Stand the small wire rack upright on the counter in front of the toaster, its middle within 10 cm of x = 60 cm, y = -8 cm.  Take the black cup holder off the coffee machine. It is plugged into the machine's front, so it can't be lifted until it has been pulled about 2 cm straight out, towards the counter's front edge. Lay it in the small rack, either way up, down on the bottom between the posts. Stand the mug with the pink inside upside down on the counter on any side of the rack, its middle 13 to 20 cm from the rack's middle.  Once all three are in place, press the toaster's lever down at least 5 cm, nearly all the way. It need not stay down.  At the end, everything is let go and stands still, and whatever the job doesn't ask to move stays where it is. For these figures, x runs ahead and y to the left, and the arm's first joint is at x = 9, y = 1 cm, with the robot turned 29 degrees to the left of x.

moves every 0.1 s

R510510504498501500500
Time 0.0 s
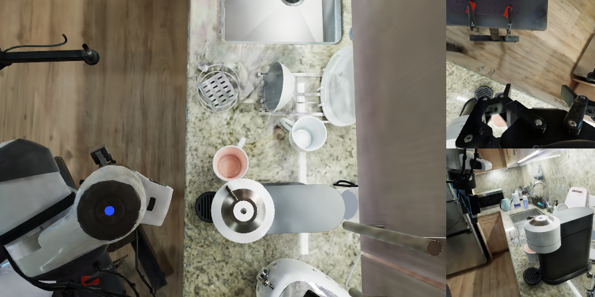C583 R443694257475596515458476587088e363600184

R519519508497501499500
R535535515494502498489
R548546520491502498489
R557554524489503498485
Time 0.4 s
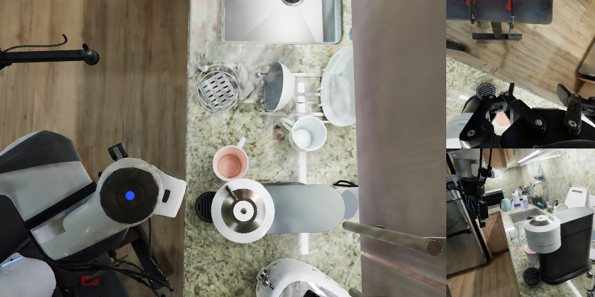C583 R450703260477597511459480589076e371600189

R561557527489503498493
R563558528489504498488
R564557528489504498493
R564556527489504497488
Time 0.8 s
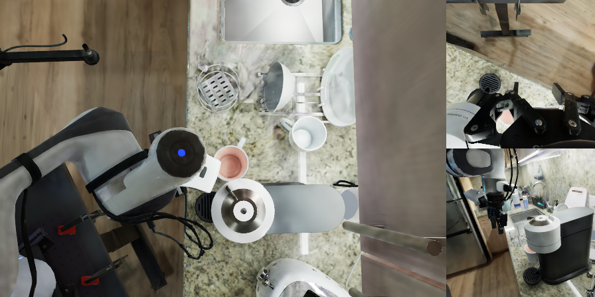C583 R466720266479598502461490592062e390604203

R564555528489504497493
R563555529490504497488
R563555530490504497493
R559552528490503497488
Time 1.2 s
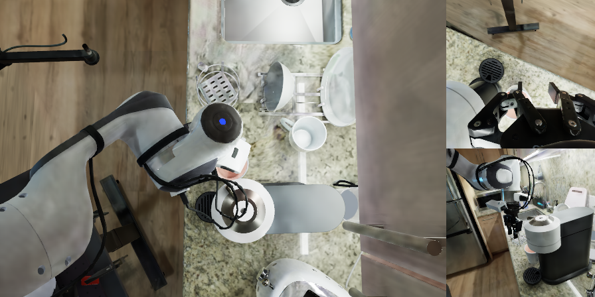C583 R480734272480598494463498593050e406613214

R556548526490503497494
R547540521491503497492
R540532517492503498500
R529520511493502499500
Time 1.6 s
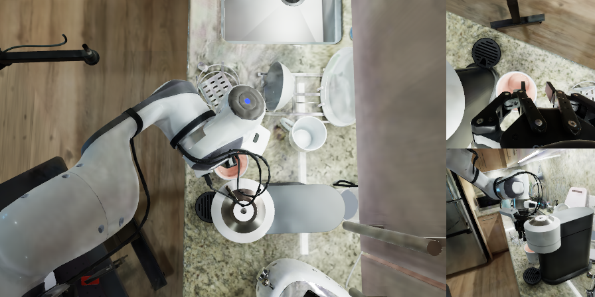C583 R494749279483598488466505594040e419627224

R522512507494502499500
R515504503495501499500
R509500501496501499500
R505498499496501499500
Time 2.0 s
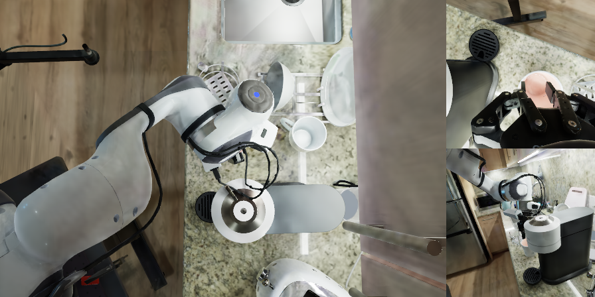C583 R498751281483598487466507594040e422632227

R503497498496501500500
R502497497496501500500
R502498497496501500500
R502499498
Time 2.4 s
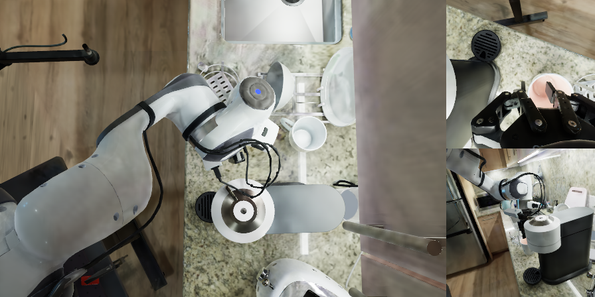C583 R498750281483597485467509594040e422632227

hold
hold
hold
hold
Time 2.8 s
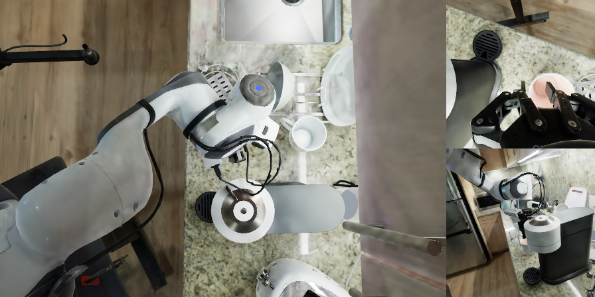C583 R498751281483597483467511594040e422633228

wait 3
R501499509
R503499518500498501500
R505499533500498502494
R508501545500497503494
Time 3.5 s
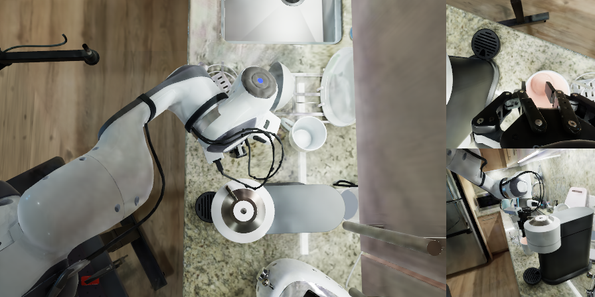C583 R499749285483597482466511593037e423636230

R509503549500497503493
R511505549500498503500
R511506542500498503500
R511506536
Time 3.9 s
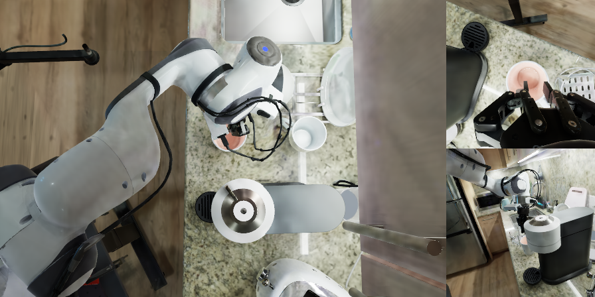C583 R500749297481596479462512592032e425647237

R510505527
R509504521
R507503514
R504502510
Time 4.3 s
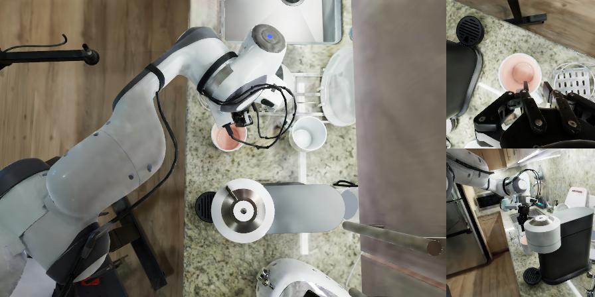C583 R502750301481596479462513592032e427656240

R502502507503501502500
R501501505502500502500
R500501505502500502500
R500501505503500502500
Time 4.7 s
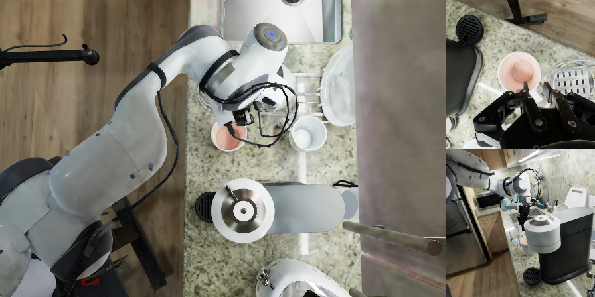C583 R503750302481596479462513592032e427658240

R499502504503500501500
R499501502
hold
hold
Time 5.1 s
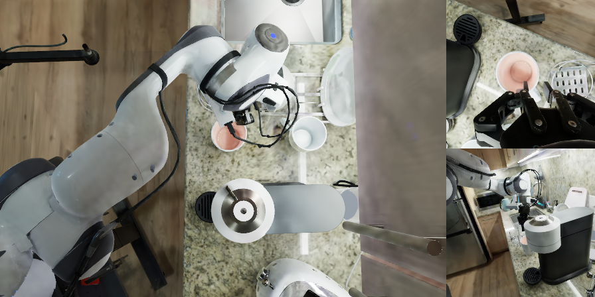C583 R503750303480596480462511592032e428658240

hold
hold
hold
hold
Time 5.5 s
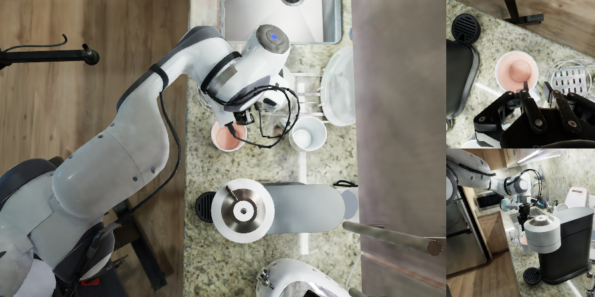C583 R503750303480596481462510592032e428658240

hold
hold
R498500498
R498499498
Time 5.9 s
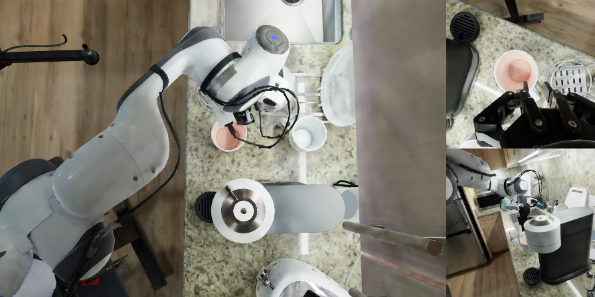C583 R503751303480596481462510592032e428658240

R499498498
R499497499
R500498499
hold
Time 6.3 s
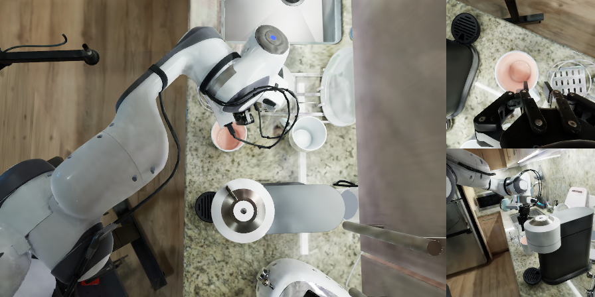C583 R503750303480596481462510592032e428657240

hold
hold
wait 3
R494511500500500500493
R489519500500500500493
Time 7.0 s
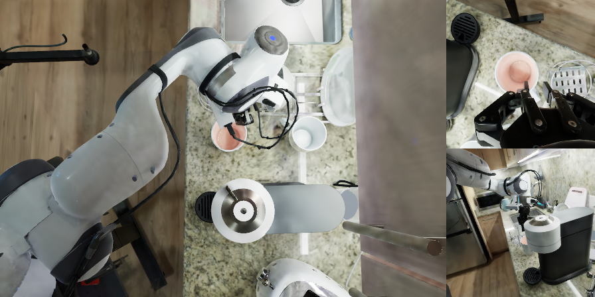C583 R502751303480596481462510592027e428657240

R487521500499500500495
R486521500
R487517500
R490514499
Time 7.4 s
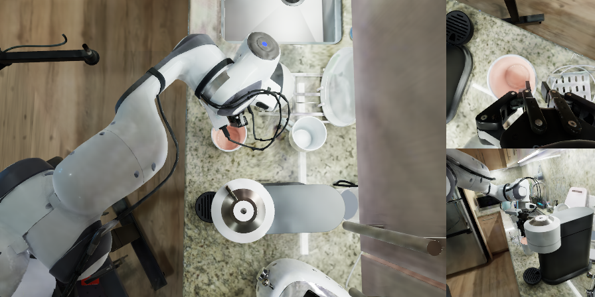C583 R499758303479596481460510591025e427657240

R492509499
R494507498
R495506498
R496506499
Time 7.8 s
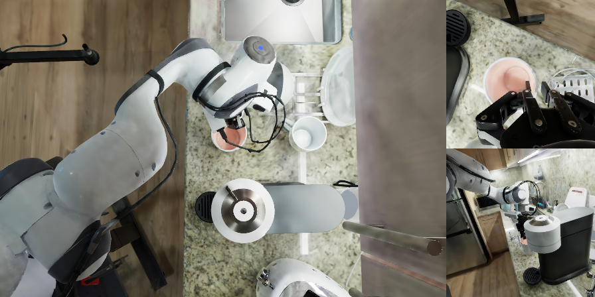C583 R497762302479596481460510591025e427656240

R496507499
R497508499
R497506499
R498504500
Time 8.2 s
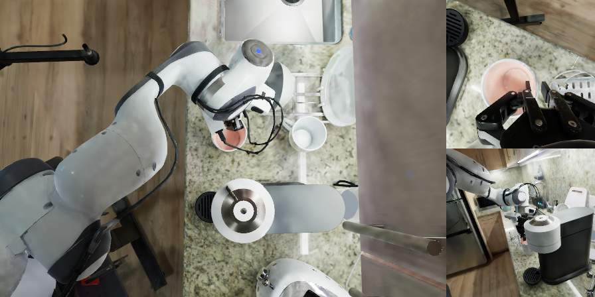C583 R497764301479596481460510591025e427656240

hold
R500499501500502499475
R500499501500503499475
R500499501500503499478
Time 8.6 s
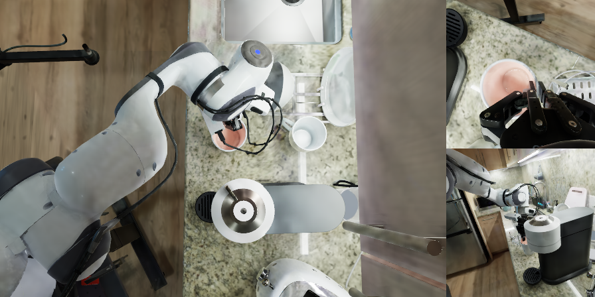C583 R497765301480596481461510591009e427656240

R499499501500502499488
R499499501500501500493
R499499500500501500493
R499499500500500500493
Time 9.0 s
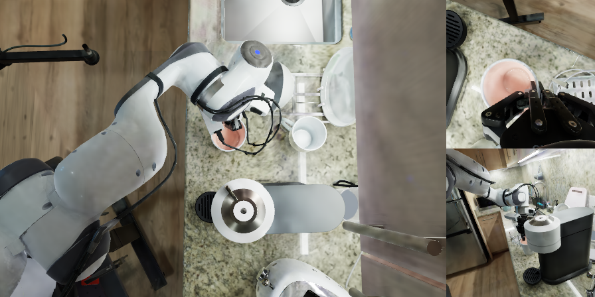C583 R497764301480596481462510592007e427655240

hold
hold
hold
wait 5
R501494494500494500493
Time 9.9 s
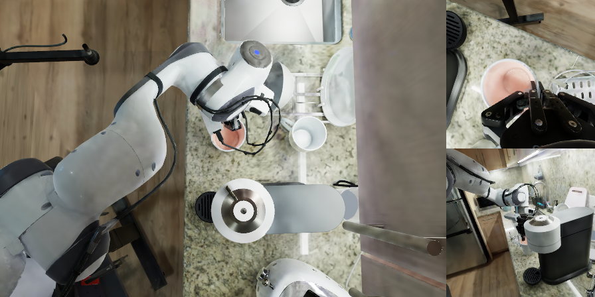C583 R496764301480596481462510592007e426654240

R501488487500489500493
R500487484499482500493
R500486481499477499493
R500488480499473499493
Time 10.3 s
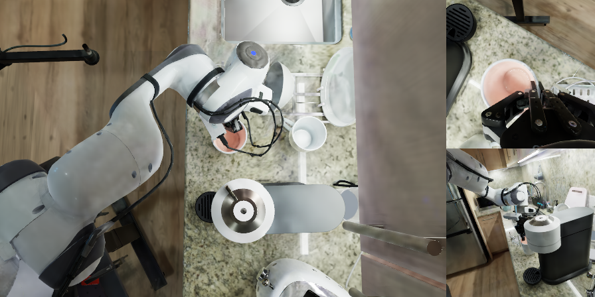C583 R496762298482596479448509585007e425651239

R498491481499471499493
R496493483499471499493
R496493484499470499493
R496493485499470499493
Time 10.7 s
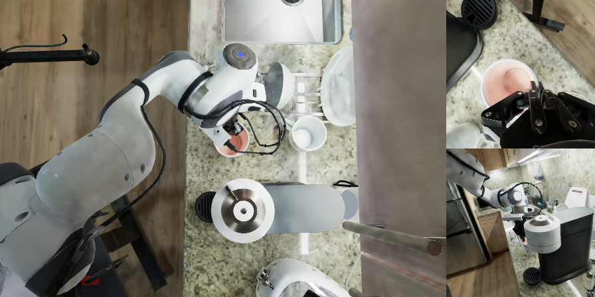C583 R495762294488596475427508568007e423645237

R497493486499470498493
R499492487499470498493
R499492488499470498493
R500492489500470499493
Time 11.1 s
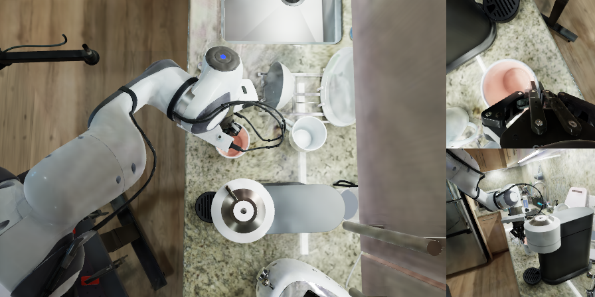C583 R494762291496596473411509546007e421639235

R501492489500470499493
R502493490500470499493
R503493490500470499493
R504493490500470499493
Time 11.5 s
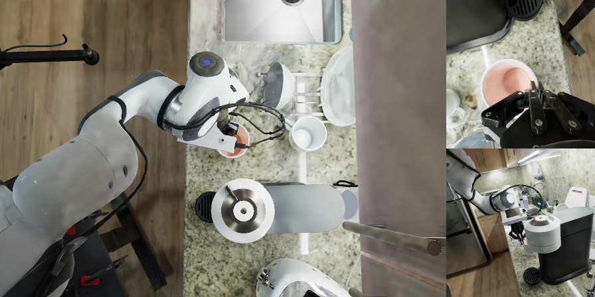C583 R493762288503596472402509519007e419635233

R505492491500469499493
R506492492501469499493
R507492493501470499493
R508492494501470499493
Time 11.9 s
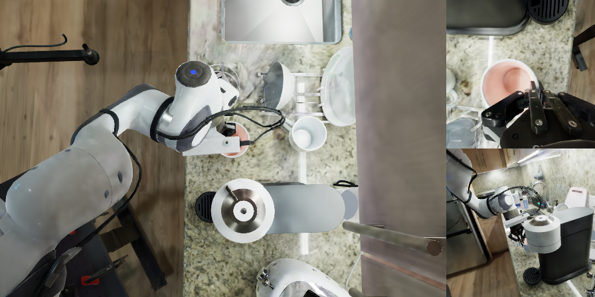C583 R493762286509596474400508495007e418631230

R509492495501470498493
R511492497501470498493
R511492498501470498493
R512492498501470499493
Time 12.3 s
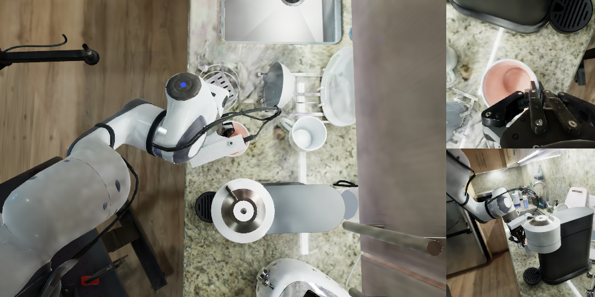C583 R493763284516596478406508468007e418628227

R513493499501470499493
R514493499501470498493
R514493500501471498493
R513495501501475498493
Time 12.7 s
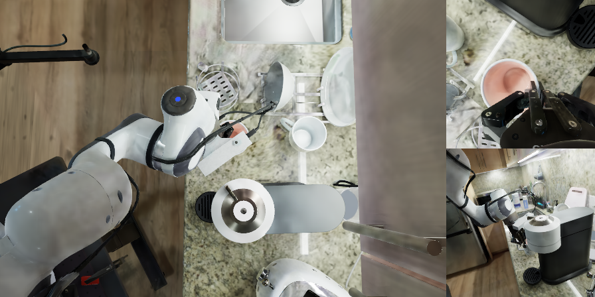C583 R495763282521596484418508443007e418627224

R512496502501478498493
R511498504501484498493
R510500505501489498493
R508502506501493498493
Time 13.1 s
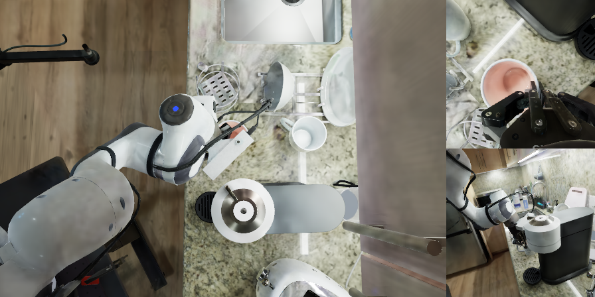C583 R496764281524596487428508431007e419626222

R508502506501495499493
R508501506501496499493
R508501506501496499527
R508501506501496499527
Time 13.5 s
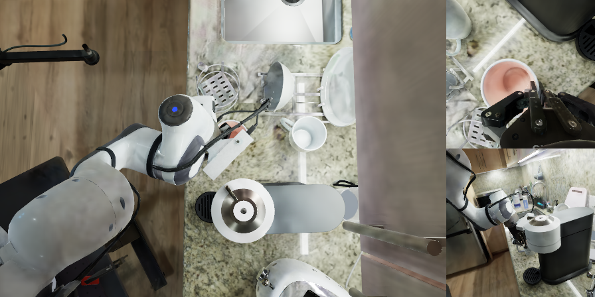C583 R496764281524596488429509430012e419626222

R508501506501496499526
R508501506501497499516
R508501505500498499508
R507502504
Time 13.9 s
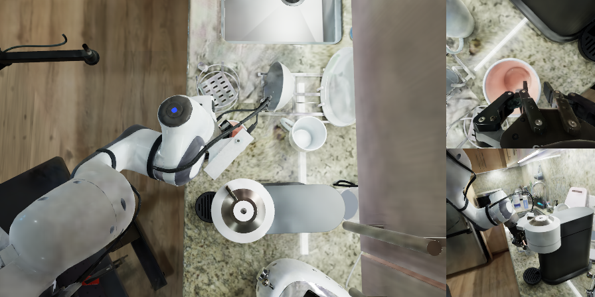C583 R496764281525596489431509429033e419626221

R506502504
R505503504
R503503503
R502503502
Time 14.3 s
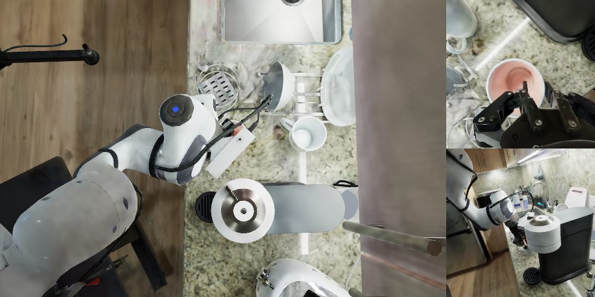C583 R498764283525596489431510428034e420627221

R501502500
hold
hold
R499498498
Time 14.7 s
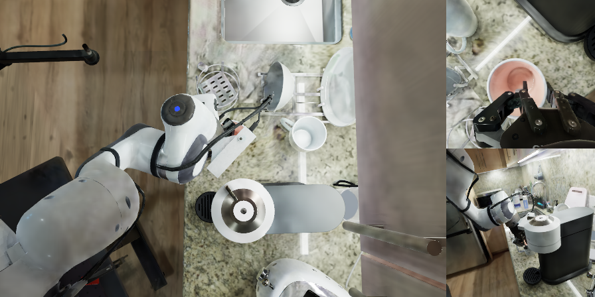C583 R498765283525596489431510428034e421628222

R499498498
R499498498
R499498498
R499498498
R499498498
R499498499
R499498499
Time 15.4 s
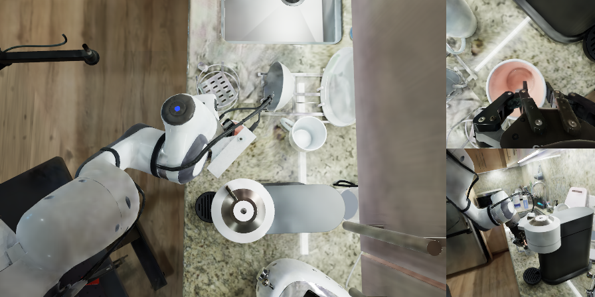C583 R498765283525596489431510428034e421628222

R499498500
R499498500
R499498500
hold
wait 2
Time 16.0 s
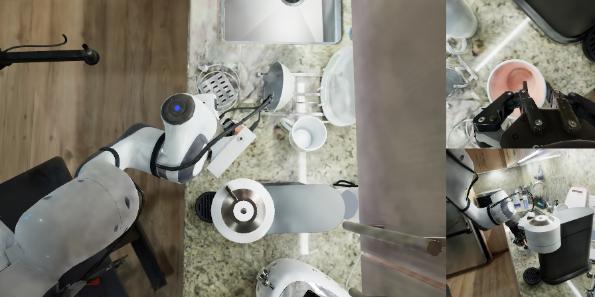C583 R498764283525596489431510428034e420627222

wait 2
R497488498
R496475496
R492462499501503501500
R487454503502506502500
R482464517505514504500
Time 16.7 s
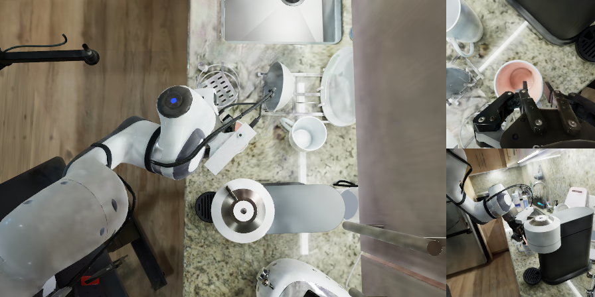C583 R498755284525596488429510431034e417623220

R480478529506521505500
R479493539507527506500
R481502548508530506500
R484507554508531506505
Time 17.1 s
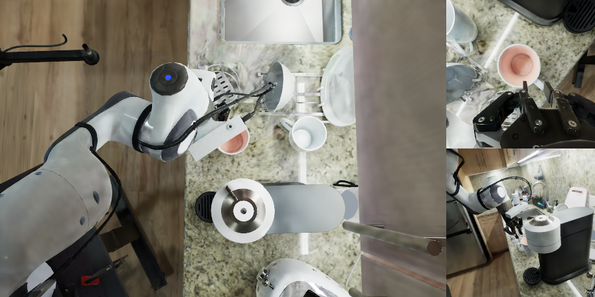C583 R490748294518598488414510450035e414622222

R487510557508532506505
R489512557508533507505
R490512558508533507500
R491512558508533507500
